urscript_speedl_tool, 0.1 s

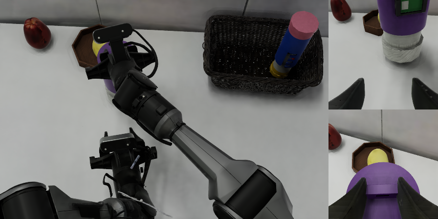R -105 740 471, -25 59 77, 95 1 31, 34. L -102 852 320, -21 42 88, 98 7 20, 49. Camera 951, 0 91 41, 100 0 0

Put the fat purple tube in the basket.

speedl(in_tool([-0.009, -0.005, -0.001, -0.02, 0.00, -0.01]), a=5) # right
rq_move(195) # right
speedl(in_tool([0.000, 0.000, 0.000, 0.00, 0.00, 0.00]), a=5) # left
rq_move(127) # left
